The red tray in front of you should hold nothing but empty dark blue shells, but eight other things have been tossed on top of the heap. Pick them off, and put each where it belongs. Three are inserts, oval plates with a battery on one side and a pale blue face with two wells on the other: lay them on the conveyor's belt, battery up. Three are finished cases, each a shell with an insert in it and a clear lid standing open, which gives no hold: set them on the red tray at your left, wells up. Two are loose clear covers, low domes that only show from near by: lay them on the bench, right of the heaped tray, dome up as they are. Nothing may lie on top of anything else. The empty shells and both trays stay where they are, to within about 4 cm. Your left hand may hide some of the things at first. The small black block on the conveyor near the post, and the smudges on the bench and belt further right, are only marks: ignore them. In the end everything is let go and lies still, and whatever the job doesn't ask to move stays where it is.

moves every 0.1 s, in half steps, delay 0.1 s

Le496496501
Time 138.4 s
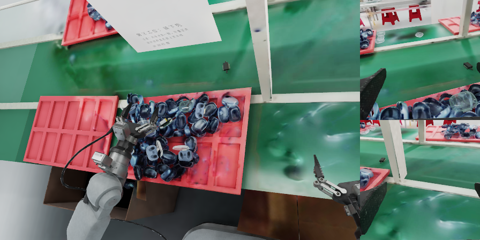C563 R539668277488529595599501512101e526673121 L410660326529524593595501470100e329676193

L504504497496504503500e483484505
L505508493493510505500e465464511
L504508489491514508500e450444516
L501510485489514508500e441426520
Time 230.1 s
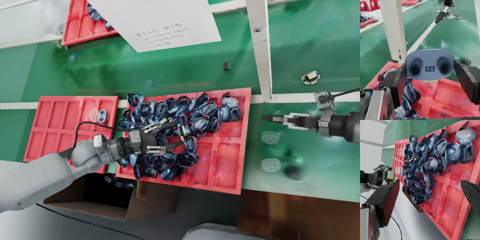C563 R500665297412536532542590513075e566576207 L443663296595526520522494403055e321586236

R434484474492504530500 L568490503507508474490e523562557
R438484477493504526500 L562492504508506476490e517570546
R447488480494502522500e498510513 L550492504506504478490
R458490486495500517500e497508515 L541494502505504483490
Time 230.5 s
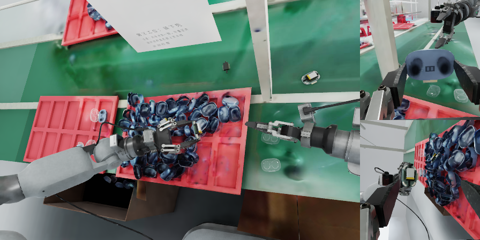C563 R488661293408520534524597507075e568579207 L456660295599507515516496401055e326596247

R475498489496500509500 L525498503502502491490e502542512
R480494492498500509500 L521498504503500493490e492546502
R478492492498500511500 L518490509504500489490
R478494492498502511500 L519494504502502491490
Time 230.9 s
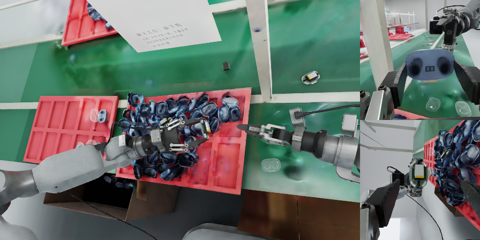C563 R483660291407514533516599505075e567581209 L462659295599499514513498401055e328604251

R482496493498502509500 L517496505501500494490e498538502
R484496493497500507500 L515494503503500493490e491544496
R489496496 L507494507501500494490
R487496496499500504500 L508496509501500496490
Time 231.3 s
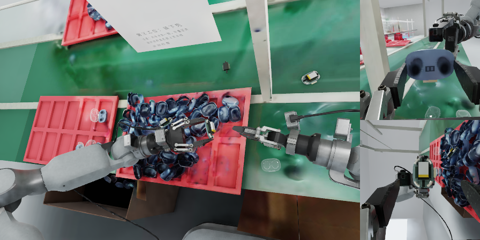C563 R480659290406510534511599503075e568582210 L465659295599494512512498401055e328610252

R485496495499500506500 L511496506503500495490e498534498
R487498494 L511498502e493540493
R493498497 L501498506
L497496507
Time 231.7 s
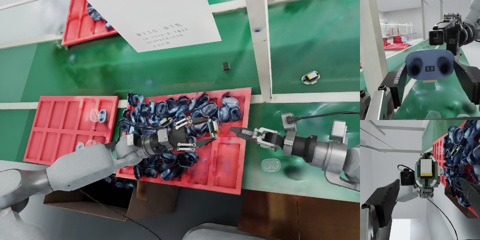C563 R478658290406507534509600503075e568583210 L467658295599492511511499401055e328615251

L497498507
L497500507
L499498504
L499498504
L499500504
L499500504
L499498504
L499498504
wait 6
R491500506500500500487
